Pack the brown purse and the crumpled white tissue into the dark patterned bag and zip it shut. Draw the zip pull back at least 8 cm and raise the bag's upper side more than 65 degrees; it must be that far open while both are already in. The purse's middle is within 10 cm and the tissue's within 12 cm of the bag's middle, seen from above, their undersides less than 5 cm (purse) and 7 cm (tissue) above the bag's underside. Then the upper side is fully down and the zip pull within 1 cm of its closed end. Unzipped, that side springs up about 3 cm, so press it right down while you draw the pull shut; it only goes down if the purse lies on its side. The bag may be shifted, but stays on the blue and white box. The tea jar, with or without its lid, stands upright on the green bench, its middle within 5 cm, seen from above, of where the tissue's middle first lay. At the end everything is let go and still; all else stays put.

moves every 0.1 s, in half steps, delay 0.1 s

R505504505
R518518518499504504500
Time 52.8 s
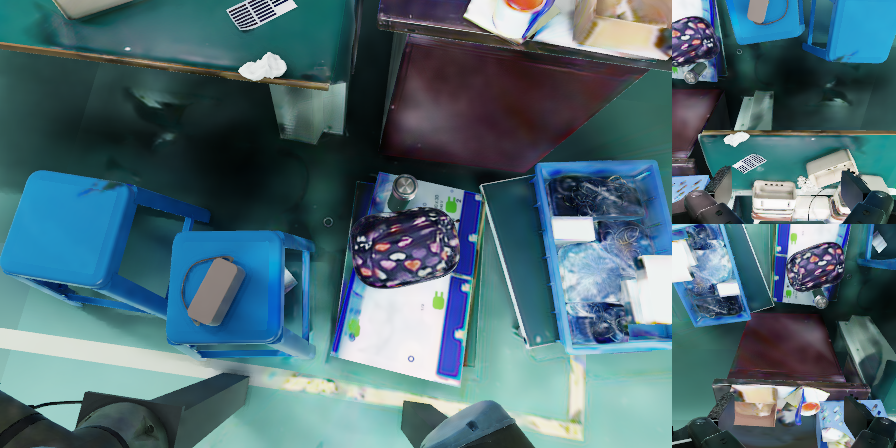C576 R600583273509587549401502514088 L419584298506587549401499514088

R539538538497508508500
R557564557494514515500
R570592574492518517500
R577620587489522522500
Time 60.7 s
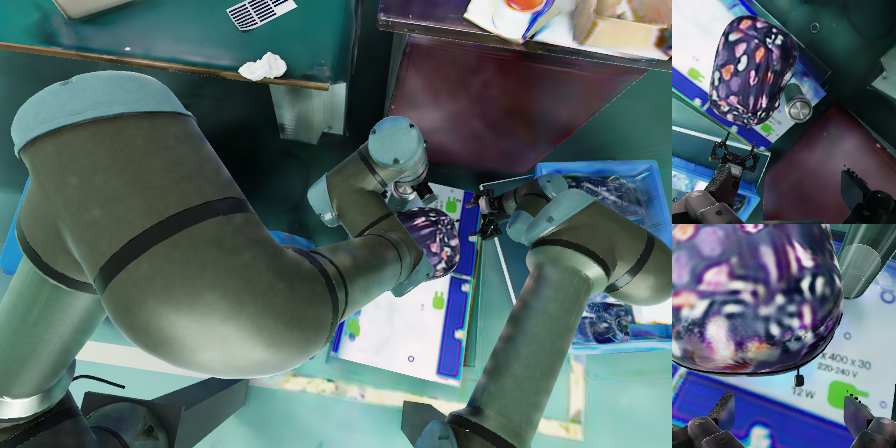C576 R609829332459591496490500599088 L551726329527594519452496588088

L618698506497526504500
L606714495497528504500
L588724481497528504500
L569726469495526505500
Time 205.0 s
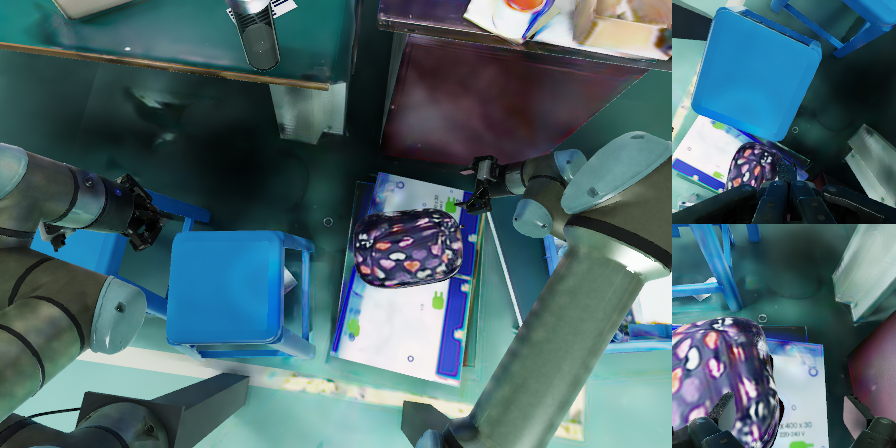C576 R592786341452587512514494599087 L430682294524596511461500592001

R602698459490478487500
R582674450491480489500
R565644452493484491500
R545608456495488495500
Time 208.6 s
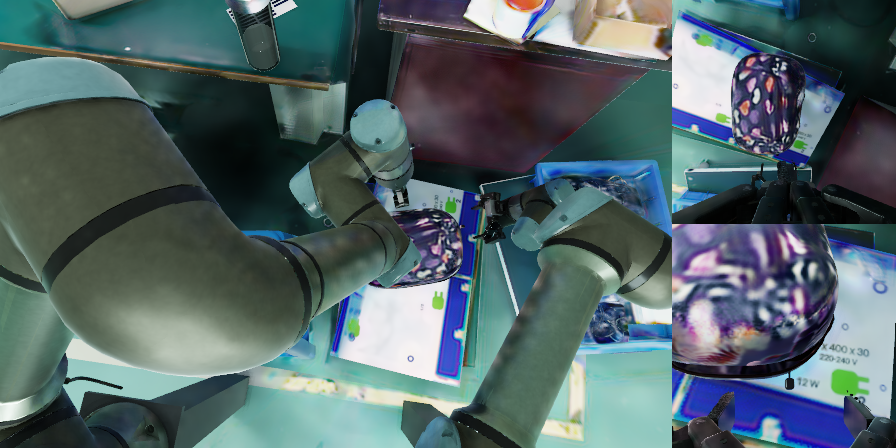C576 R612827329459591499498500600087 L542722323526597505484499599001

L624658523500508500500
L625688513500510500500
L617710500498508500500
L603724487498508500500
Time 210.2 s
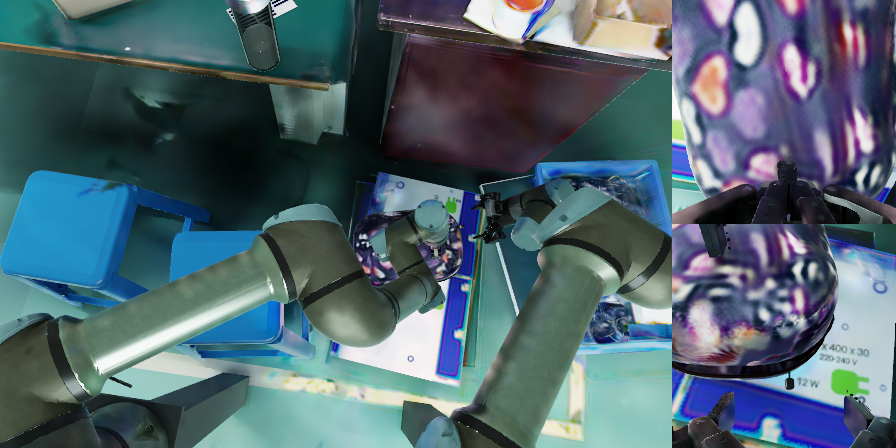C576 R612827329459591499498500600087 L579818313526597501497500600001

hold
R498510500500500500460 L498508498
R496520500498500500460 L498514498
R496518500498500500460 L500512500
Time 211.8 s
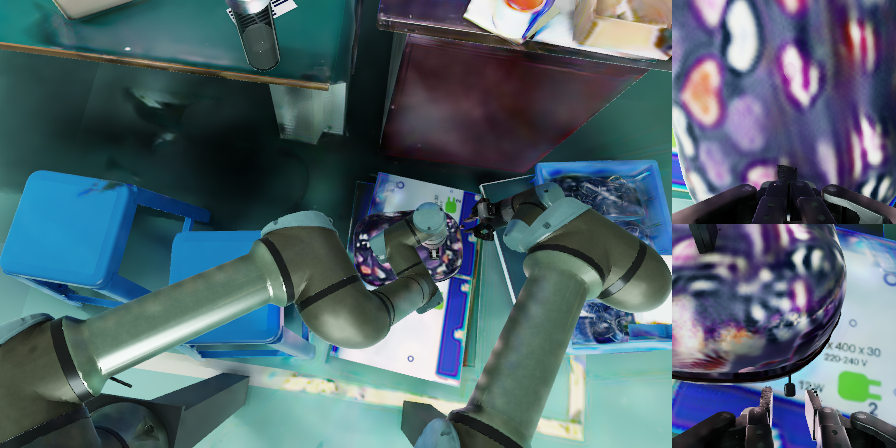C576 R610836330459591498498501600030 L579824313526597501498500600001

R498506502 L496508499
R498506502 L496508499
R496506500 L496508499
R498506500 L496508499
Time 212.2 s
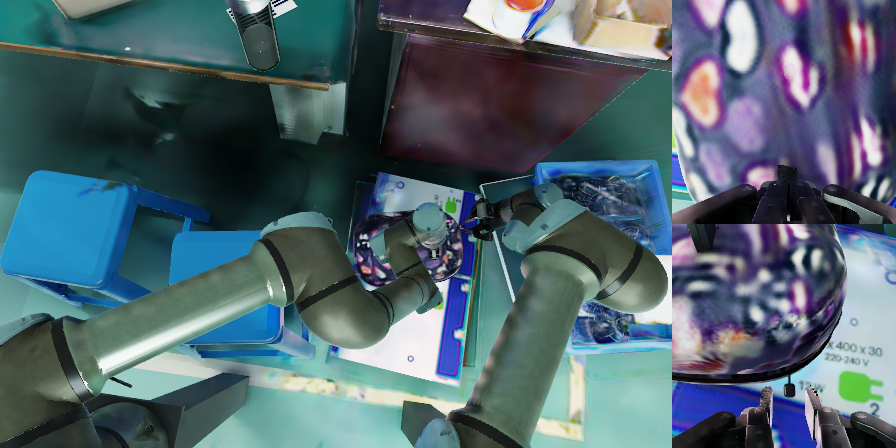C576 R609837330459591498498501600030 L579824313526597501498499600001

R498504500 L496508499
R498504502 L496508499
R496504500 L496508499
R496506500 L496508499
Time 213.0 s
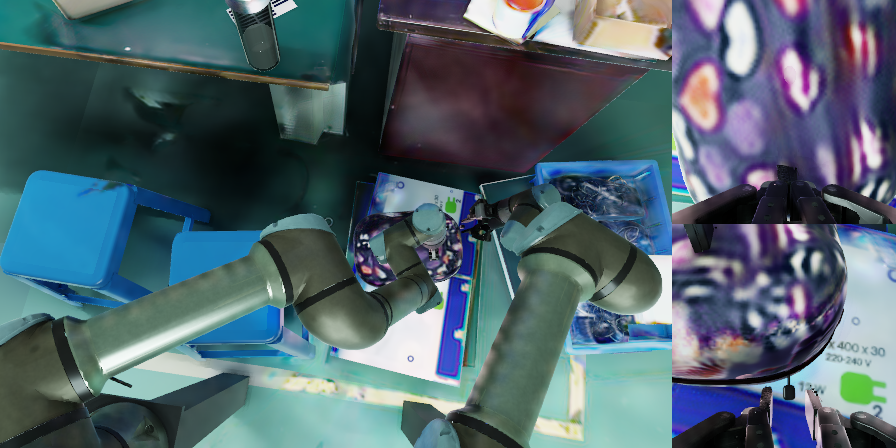C576 R609839330459591498498501600030 L579826313526597501498500600001

L496506499
L496504499
L496504499
L496504499
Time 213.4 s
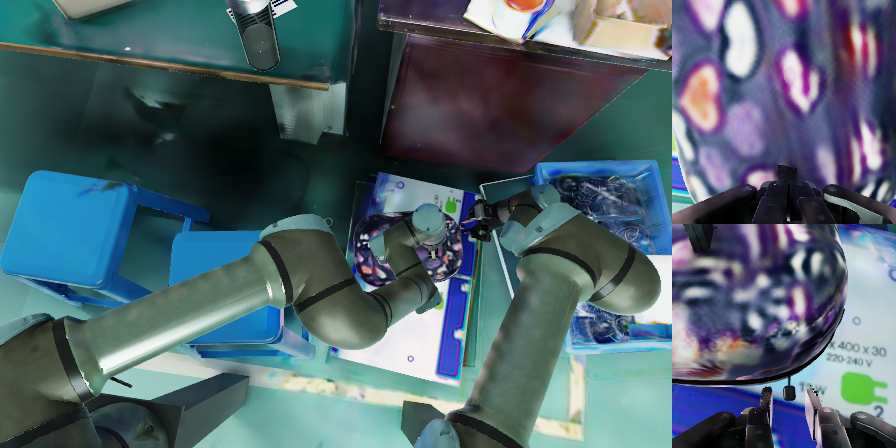C576 R609839330459591498498501600030 L579826313526597501498500600001

L496504499
L496504499
L498504498
L498502498
L498502498
L496502499
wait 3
R500500500500500502470
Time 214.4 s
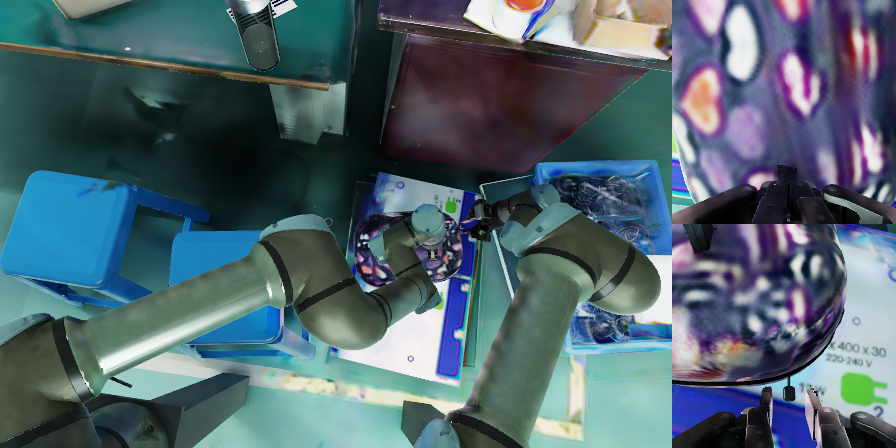C576 R609839330459591498498501600030 L579827312526597501498500600001

R500500502500500502470
R500502500500500500471
R500502498500500500486
R500500500500500500490
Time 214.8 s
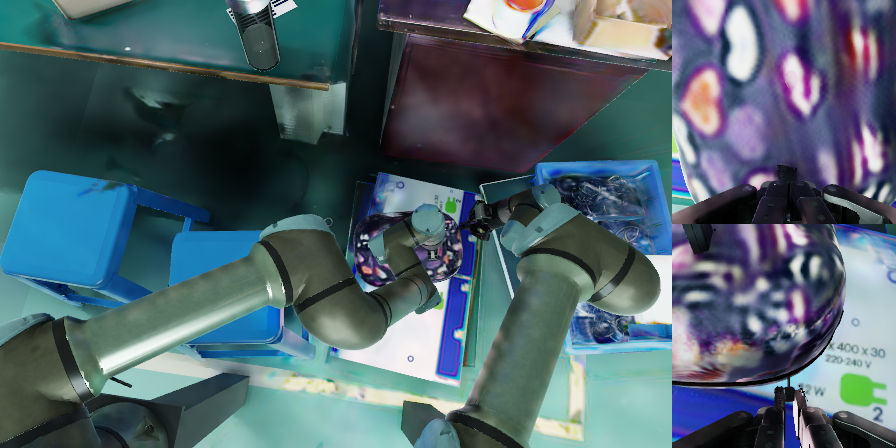C576 R609839330459591499498501600010 L579827312526597501498500600001

R500500500500500500490
R501500488500500500490
R501500478
R500498468
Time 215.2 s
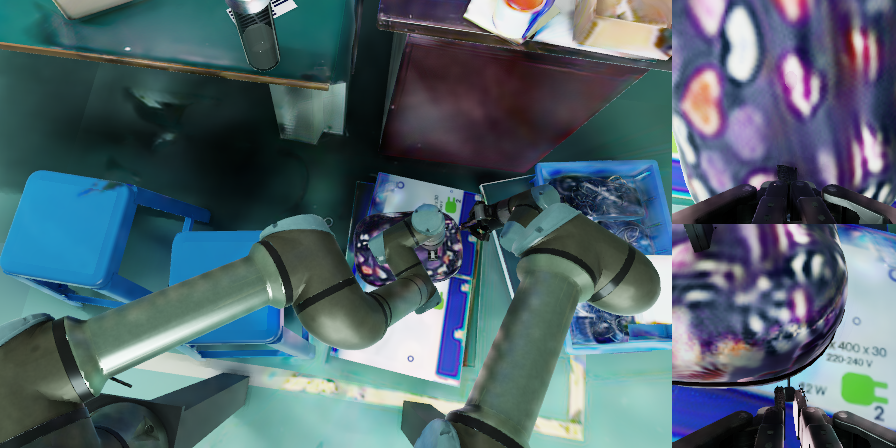C576 R609839328459591499498500600010 L579827312526597501498500600001

R500498470
R500498468
R500500468
R500498468
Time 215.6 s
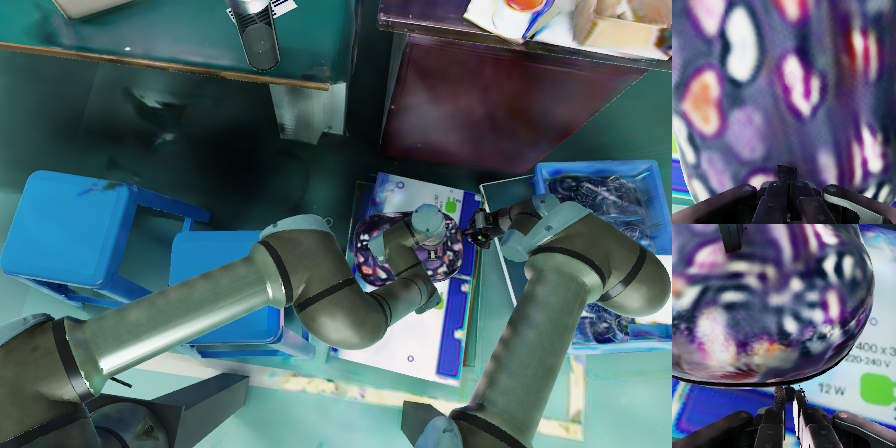C576 R609839323459591499498500600010 L579827312526597501498500600001

R500498468
R500498468
R500500470
R502500480
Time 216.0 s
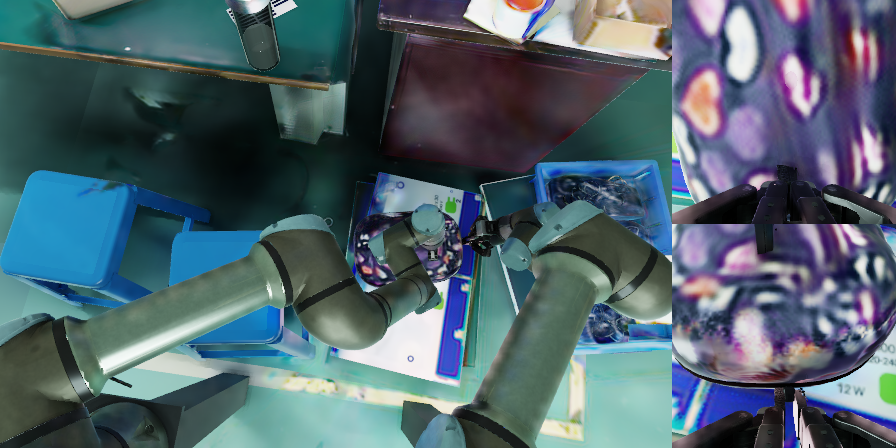C576 R609839317459591499498500600010 L579827312526597501498500600001

R502498482
R502498482
R502498480
R502498482
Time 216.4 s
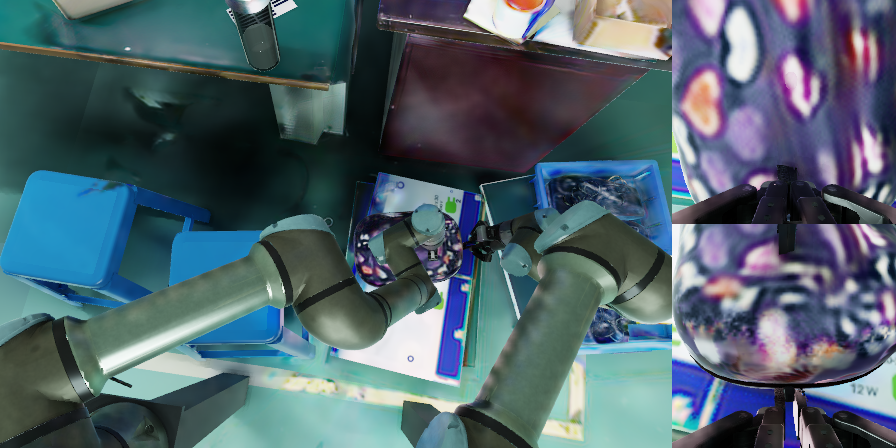C576 R609839314459591499498500600010 L579827312526597501498500600001

R500498484
R500498484
R500498486
R502500486
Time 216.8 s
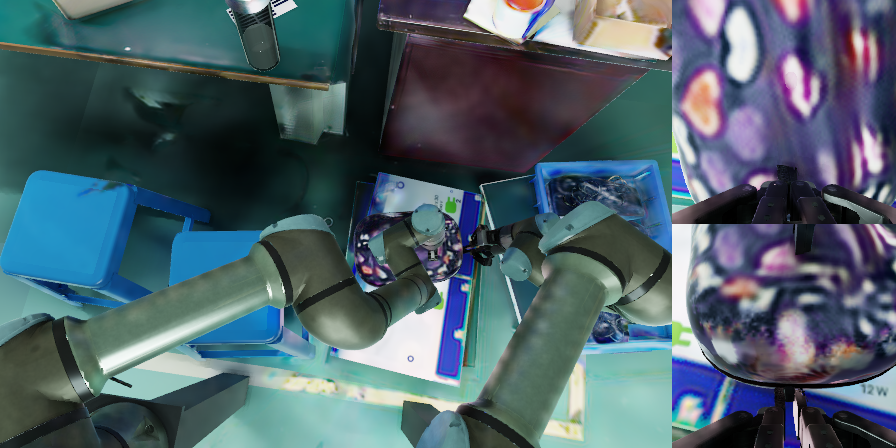C576 R609839311459591499498500600010 L579827312526597501498500600001

R501500488
R501500490
R501498490
R501498492
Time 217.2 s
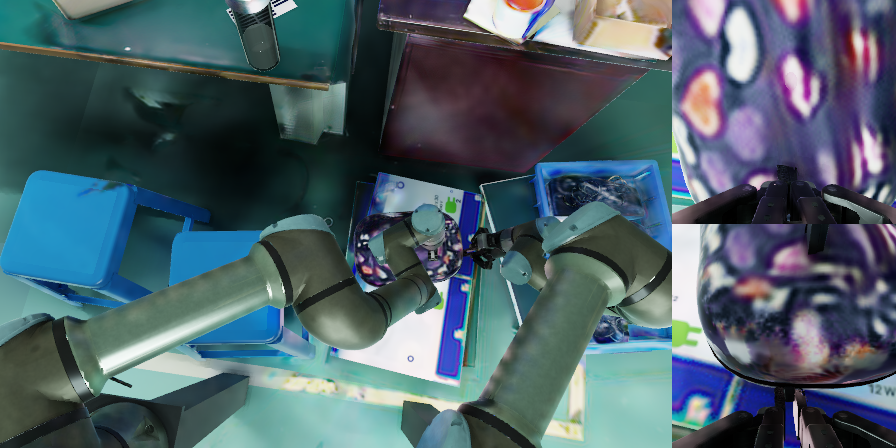C576 R609839308459591499498500600010 L579827312526597501498500600001

R501498492
R501498494
R501498494
R501498496
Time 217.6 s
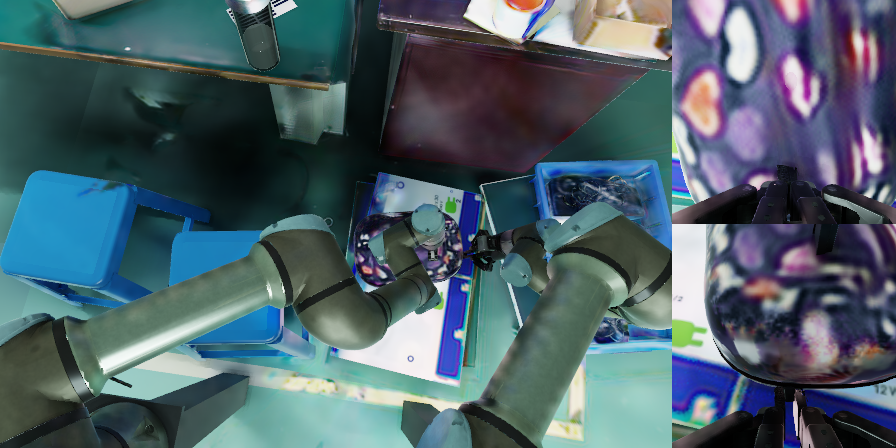C576 R609839307459591499498500600010 L579827312526597501498500600001

R501498496
R501498496
R501498496
R501498496
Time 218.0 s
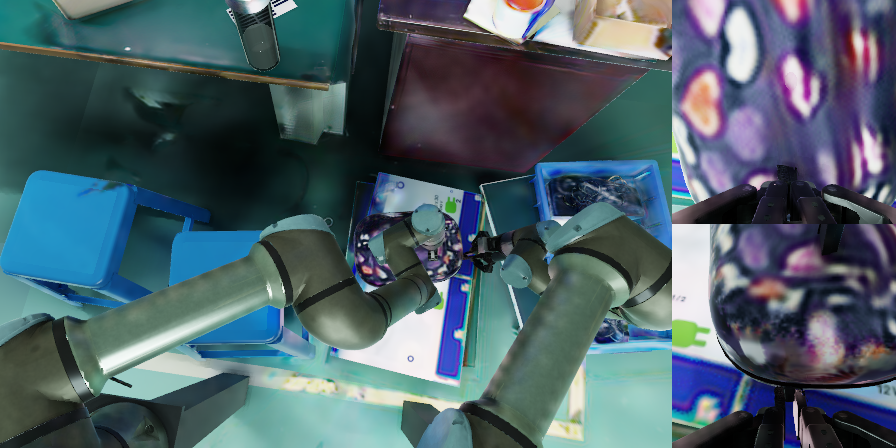C576 R609839306459591499498501600010 L579827312526597501498500600001

R501498496
R501498496
R501498496
R501498496
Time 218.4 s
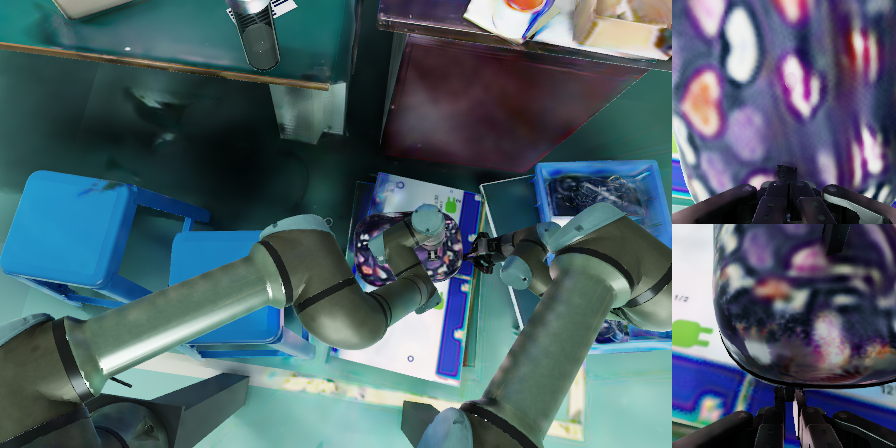C576 R609839305459591499498501600010 L579827312526597501498500600001

R501498496
R501498496
hold
hold
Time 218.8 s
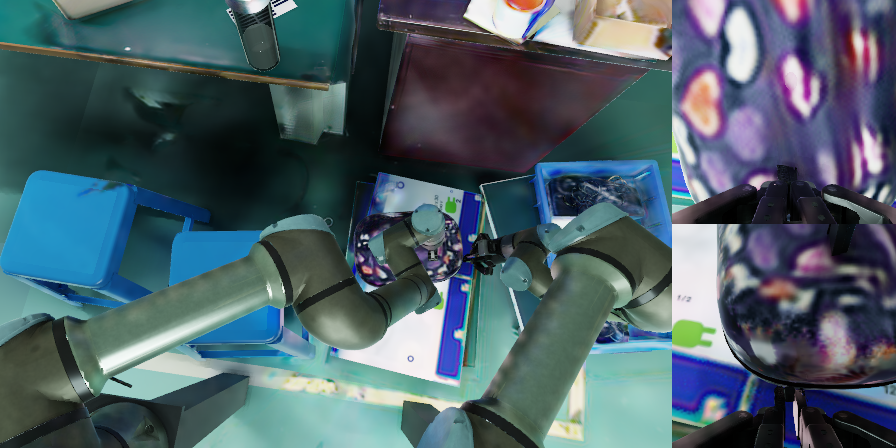C576 R609839304459591499498501600010 L579827312526597501498500600001

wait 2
L500502500
L500504500
hold
L498504500
L498506498
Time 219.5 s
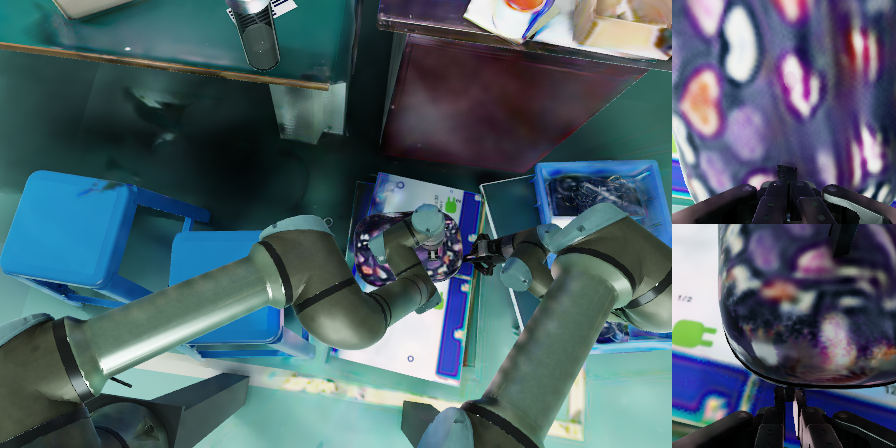C576 R609839304459591499498501600010 L579827312526597501498500600001

L498506498
L498506498
L498506498
L498506498
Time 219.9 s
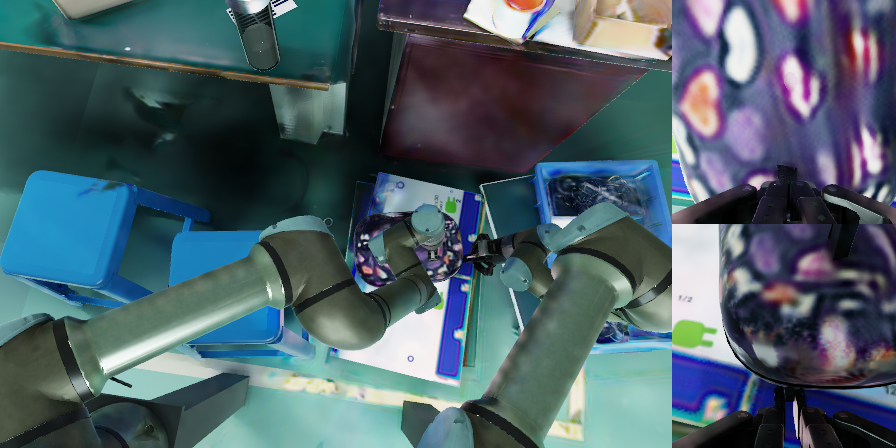C576 R609839304459591499498501600010 L579828312526597501498500600001

L498506498
L498506498
L498506498
L500500500
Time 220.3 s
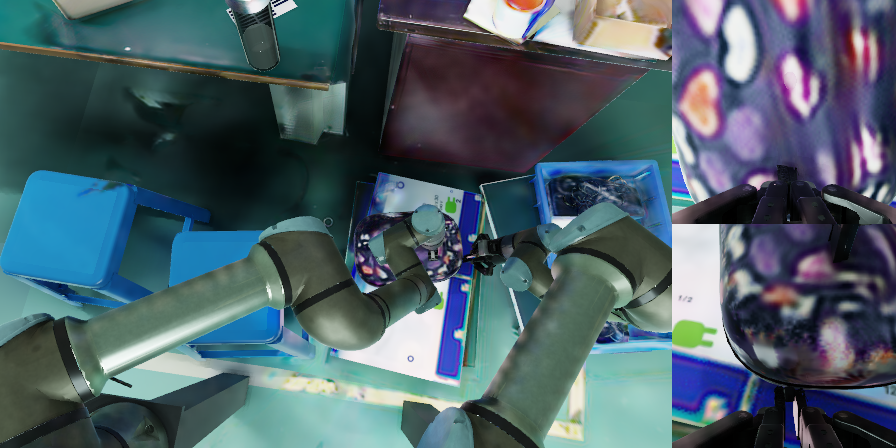C576 R609839304459591499498501600010 L579828313526596501498499600001

hold
L500498500
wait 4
R501500512
R501500522
R500502532
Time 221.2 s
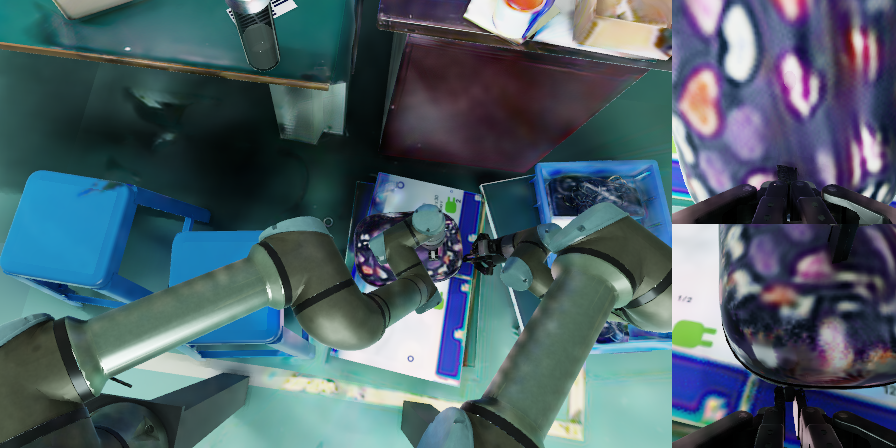C576 R609839306459591499498500600010 L580828313526597501498500600001

R499502528
R499504528
R497504527
R497504529
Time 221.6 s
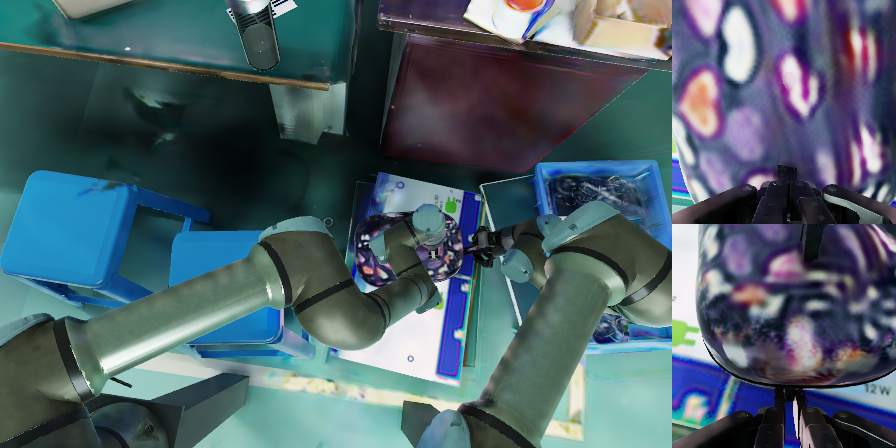C576 R609839311459591499498500600010 L580828313526597501498500600001

R497504527
R497504527
R497504529
R497502527
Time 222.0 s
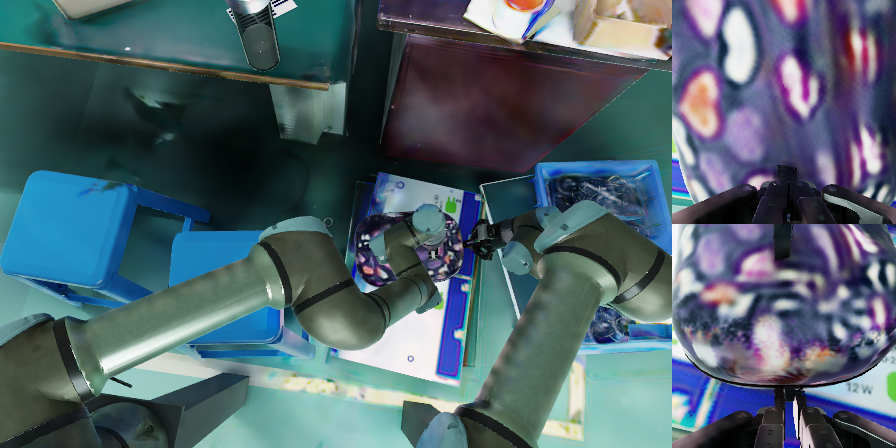C576 R609839316459591499498500600010 L580828313526597501498500600001

R497504527
R498504516
R498504516
R496504513
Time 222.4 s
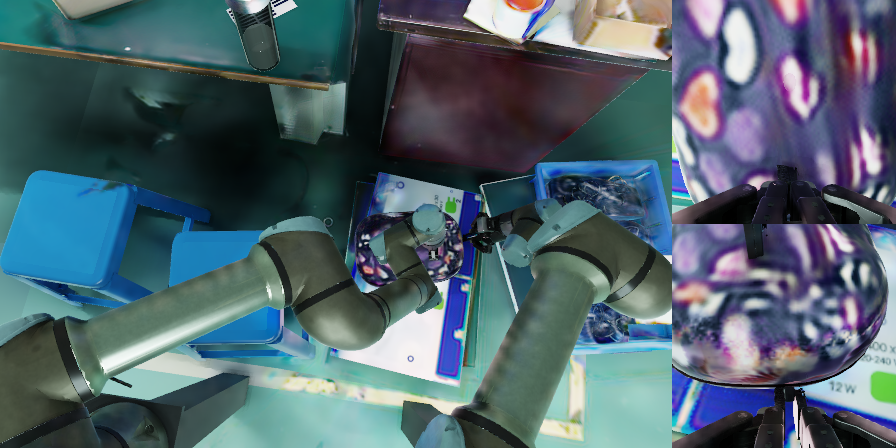C576 R609839321459591499498500600010 L580828313526597501498500600001

R496504517
R496504515
R496504513
R496504513
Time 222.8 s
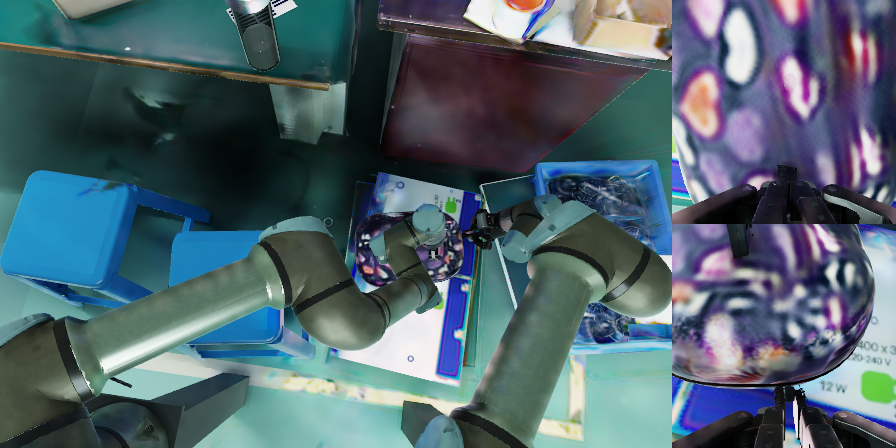C576 R609839324459591499498500600010 L580828313526597501498500600001

R495504511
R497504508
R497504506
R497504506
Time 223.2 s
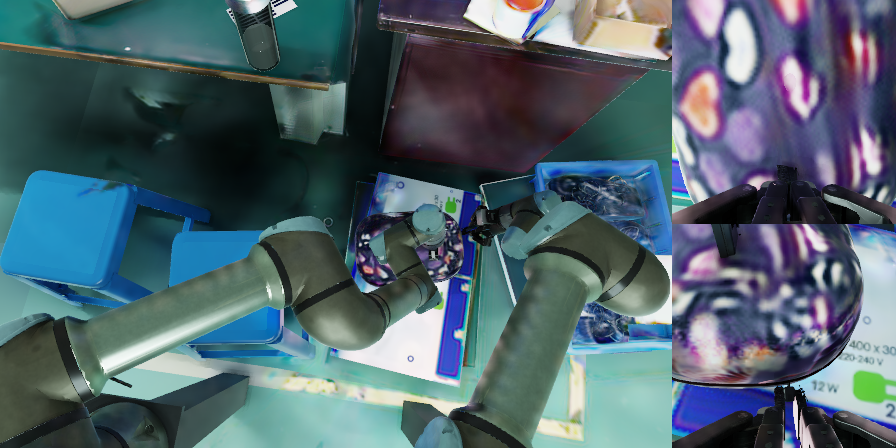C576 R609839326459591499498500600010 L580828313526597501498500600001

R495504507
R497504506
R497504506
R497504504
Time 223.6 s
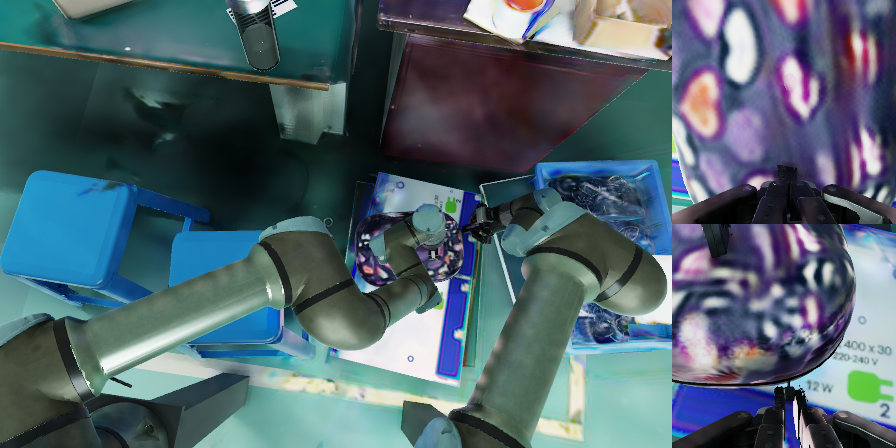C576 R609839328459591499498500600010 L580828313526597501498500600001

R496504502
R496504500
R496504502
R496504502
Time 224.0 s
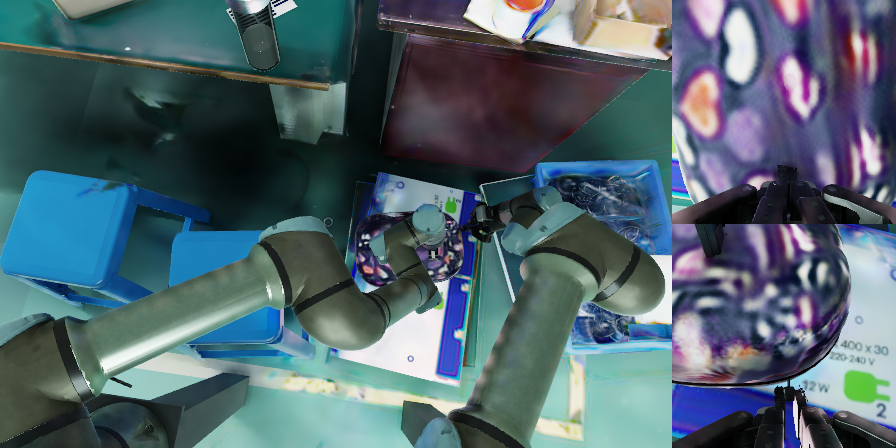C576 R609839329459591499498500600010 L580828313526597501498500600001

R496504502
R496504502
R496504502
R496504502
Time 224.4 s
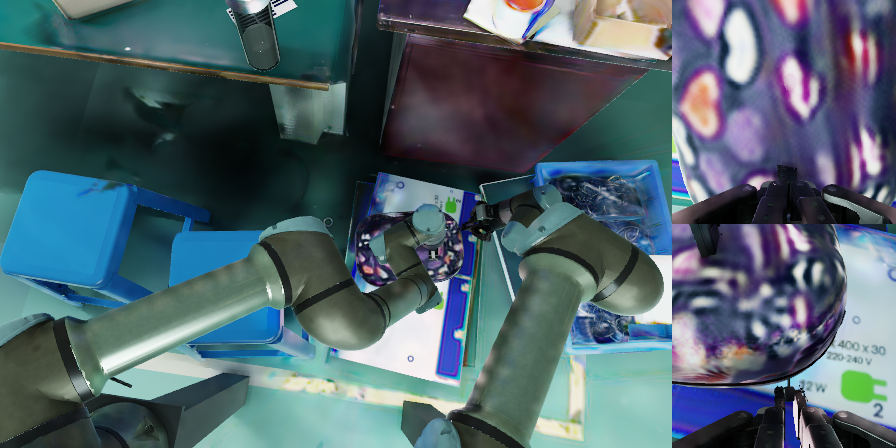C576 R609839330459591499498500600010 L580828313526597501498500600001

R496504502
R496504502
R497504504
R496504502
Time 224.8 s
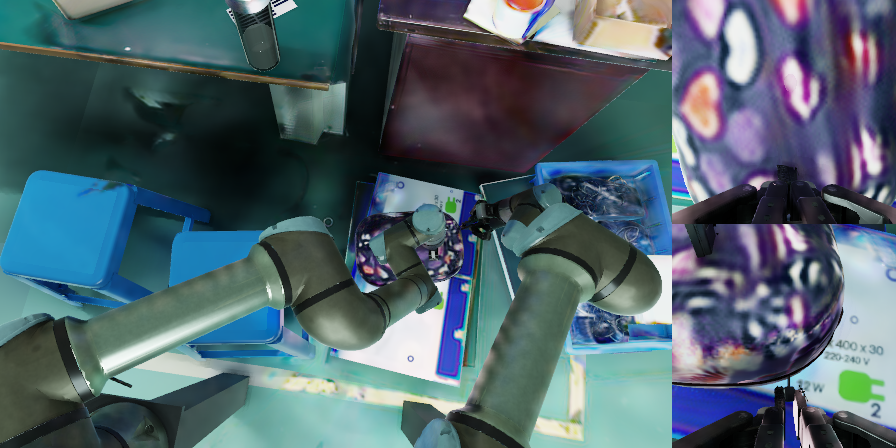C576 R610839331459591499498500600010 L580828313526597501498500600001

R496504500
R496504499
R496504499
R496504499
R496502499
R496502499
R496502497
R500482498500500500540 L500474500
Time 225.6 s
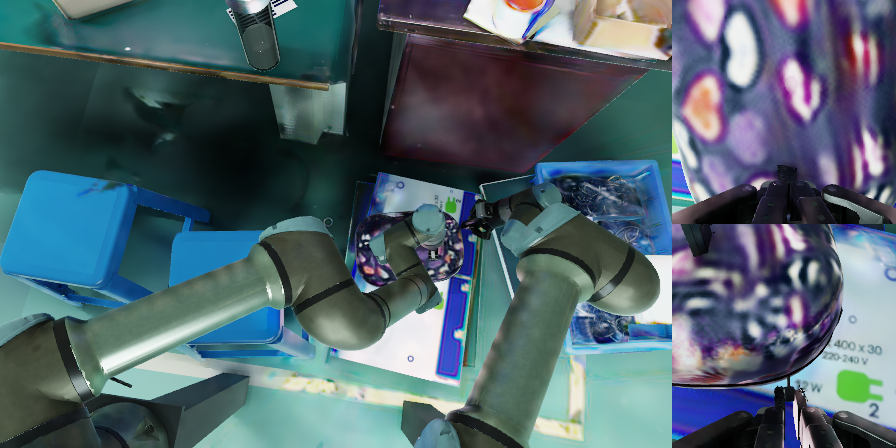C576 R609839331459591499498500600010 L579828313526597501498500600001

R504462498500500500540 L502450500
R509438495499500506540 L481416496
R516426496499500510540 L461404493
R515422490500500516540 L432402486
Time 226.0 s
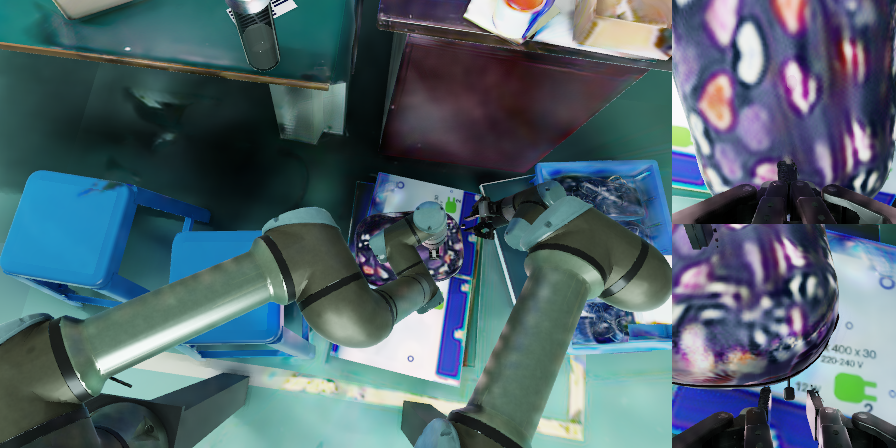C576 R610831330456590498498501600044 L575817311525597500498500600001

R515420488500498518540 L430404486
R514422486498498520531 L424406485
R512420486499498522519 L424406485
R512420486499498522507 L434418488
